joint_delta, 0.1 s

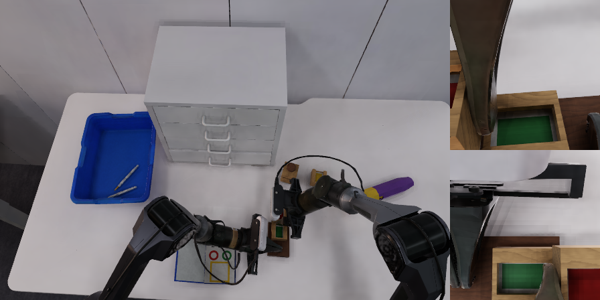R joints 20 109 -51 42 32 -102, 287 -112 64, 2 43 -90, 100 -6 -1, 46. L joints -43 139 -54 57 -58 -7, 197 -101 28, -9 -90 -43, -99 10 -1, 0. Camera 1 7 1014, 46 4 -89, 2 -100 -4

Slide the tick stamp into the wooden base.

R501502516512492493455 L500513511504529496500
